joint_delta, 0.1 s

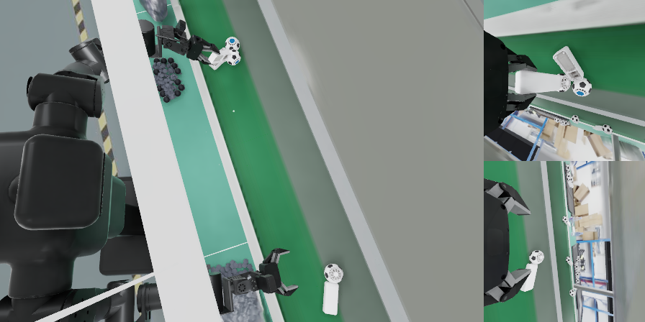R joints 0 -7 3 -88 -8 12 7, 564 -218 140, 95 16 -28, 16 -99 -5, 107. L joints 21 41 37 -55 139 46 25, 306 653 97, 78 -2 -62, 60 30 74, 48. Camera 387 -102 1158, 1 26 -97, 100 -5 0

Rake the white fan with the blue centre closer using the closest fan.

L556462561364544452583478
